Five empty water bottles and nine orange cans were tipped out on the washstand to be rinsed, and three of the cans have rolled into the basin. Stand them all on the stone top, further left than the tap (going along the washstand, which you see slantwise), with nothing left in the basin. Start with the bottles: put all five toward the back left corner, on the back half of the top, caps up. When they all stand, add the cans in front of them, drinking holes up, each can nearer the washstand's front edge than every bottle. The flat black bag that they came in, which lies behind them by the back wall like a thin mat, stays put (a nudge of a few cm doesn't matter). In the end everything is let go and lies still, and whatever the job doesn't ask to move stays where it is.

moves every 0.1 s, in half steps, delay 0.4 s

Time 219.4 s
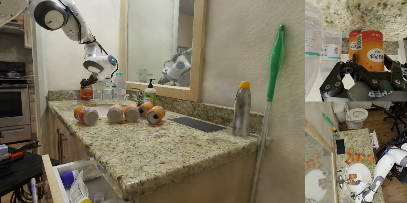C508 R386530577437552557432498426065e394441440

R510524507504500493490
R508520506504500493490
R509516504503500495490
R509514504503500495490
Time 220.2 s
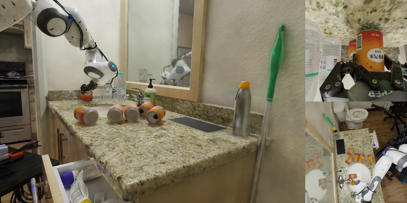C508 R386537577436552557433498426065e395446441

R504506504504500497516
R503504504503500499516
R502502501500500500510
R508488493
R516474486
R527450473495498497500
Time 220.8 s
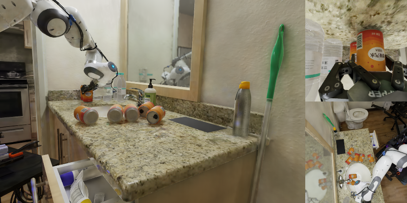C508 R387538578437553557433500426074e395446442

R535428457489496495500
R531420451477490488500
R526420448465488485500
R517428453456486480500
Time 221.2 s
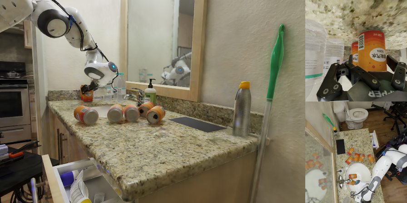C508 R388538578438553558432501426080e395446442

R512436459453486478500
R509442464454486477500
R513444466454488477500
R510460471465494485500
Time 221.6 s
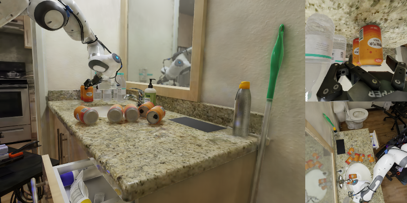C508 R394529574439561551436500423080e393440441

R509476478477498493500
R506492479485502499500
R505500478487502503500
R504500479489502504500
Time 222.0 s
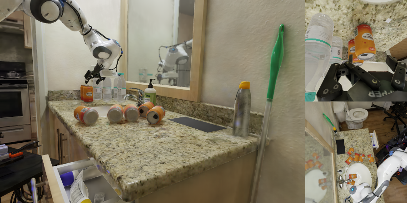C508 R396521571444576533442492419080e386436444

R500498482492502503500
R499498488495502502500
R497498492
R498498495
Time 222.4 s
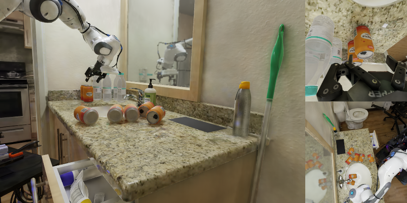C508 R397519570446579528443490419080e384435446

R500496496
R500496496
R499496497
R499496497
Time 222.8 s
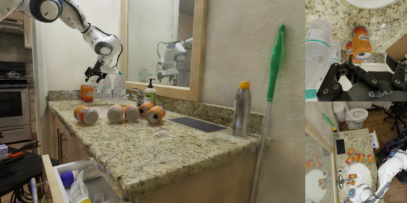C508 R397519569446580526442487420080e384435446

R499498497
hold
hold
hold
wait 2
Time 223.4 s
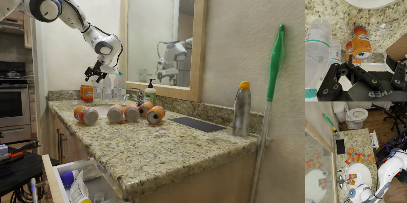C508 R397519569446580526442487420080e384435446

hold
R497506492496500498500e498496499
R497522474490498493500e492488498
R500544446478498482500e481478497
R507566414465498471500e469464495
R518580379455498460500e453450492
R531582345447498449500e439436487
R548572316441500439500e428424479
R565554291440502432500e417416469
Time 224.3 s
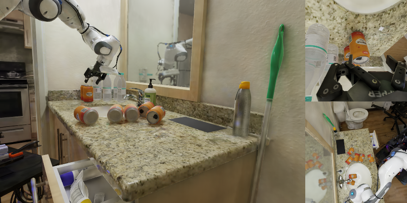C508 R397523564449583521442484420080e383434445

R579530271442502428500e411410460
R586506259446504426500e406408446
R586482252452504427500e405408434
R578466257460502428500e404412423
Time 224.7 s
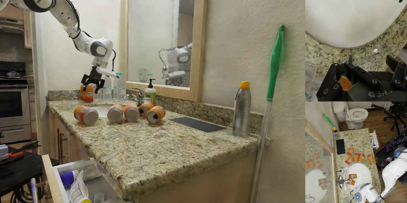C508 R403536542471595494439477424080e377427443

R565454269467498432500e407418413
R546452284474496440500e413426407
R526456305482494446500e422434402
R510464328489492454500e431444401
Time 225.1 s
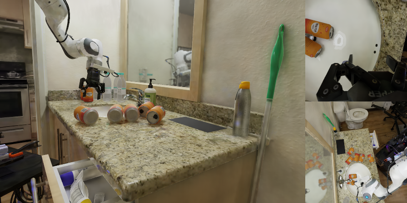C508 R419539505506593463430477432080e367416438

R497474355496490464500e441454403
R487484384501488471500e449464410
R481490412504488479500e460472419
R480494441505488485500e468480435
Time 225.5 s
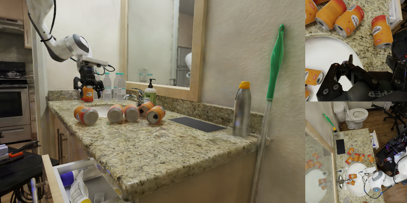C508 R429532470533577446424488436080e356406426

R486496470507490490500e477486453
R490496497508492493500e487492469
R496496516509494496500
R501498525508496497500
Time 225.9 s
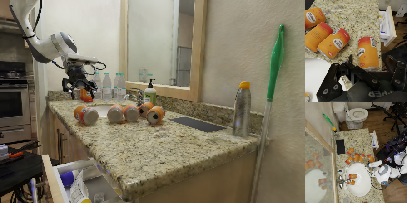C508 R429530450545569443425494434080e350402416

R504498527508496497500
R505498525507496499500
R505498525507496499500
R505498521507496499500
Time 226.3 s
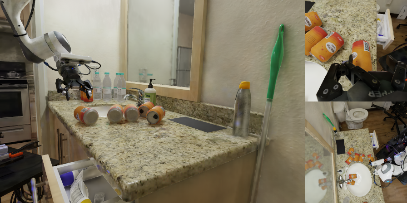C508 R427530443549567444427497432080e348400410

R505496516
R504496509
R503498504
hold
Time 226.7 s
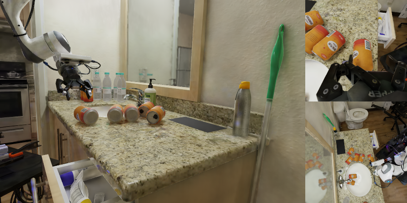C508 R427530445550568446427498431080e348400410

hold
hold
R504528500
R506554501
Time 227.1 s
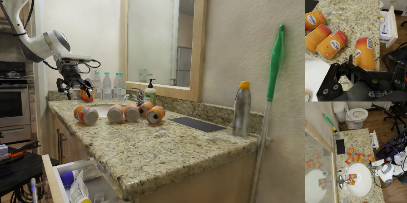C508 R427529446551569448428500431080e347400410

R513580493
R516598486
R517594479
R519580480
R518558487
R520540492
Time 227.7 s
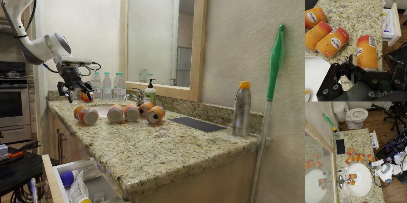C508 R428534447552569449429502430080e349401413

R517526497
R514518498
R510512498
R509512500
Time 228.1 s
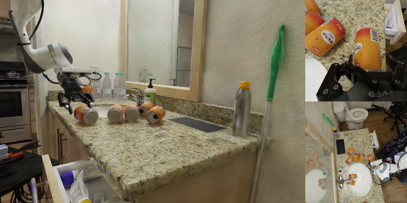C508 R429544444551569448429501430080e353403420

R508512497497502501460
R508512497497502501460
R504510500497502501460
R501508503500500500460
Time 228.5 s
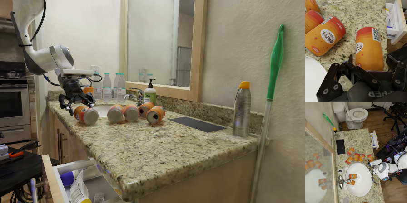C508 R430546444551569448429501430080e355404422

R497506501500500500460
R494506499499500502460
R494506499499500502460
R494506499
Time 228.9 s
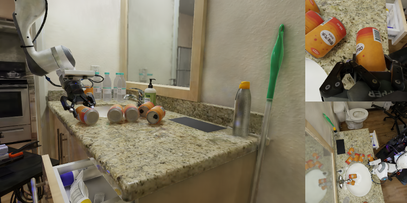C508 R431547443551568447428500431065e356405423

R494490499
R494474499
R494442499505502503490
R492410498510502503490
R491392496521506506490
R487386491531508509490
R479392483539510511490
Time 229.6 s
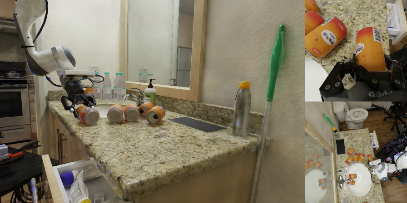C508 R432547444551568448428500431065e356405423

R475402478545510514490
R470432480534506513490
R468458484523500512490
R465482489513498509490
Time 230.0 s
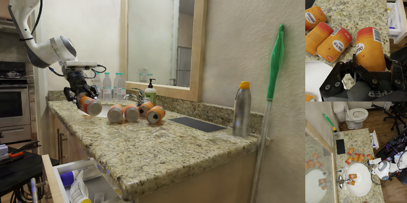C508 R434535446550573453426507433065e351401413

R468496493507496508490
R472500493504498509490
R477498493503498508490
R480494495504498506490
